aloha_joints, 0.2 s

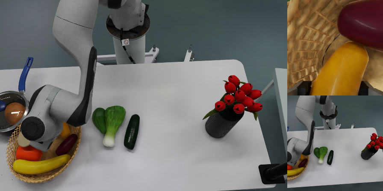R joints 9 54 -14 -78 1 111 -39, 652 -55 42, -36 -18 -92, 93 -17 -33, 57. Camera 894 368 967, -45 -13 -88, -30 96 1
[0.155, 0.945, -0.251, -1.368, 0.010, 1.931, -0.689, 0.74]

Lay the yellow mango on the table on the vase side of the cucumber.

[0.155, 0.945, -0.250, -1.368, 0.011, 1.931, -0.689, 0.64]
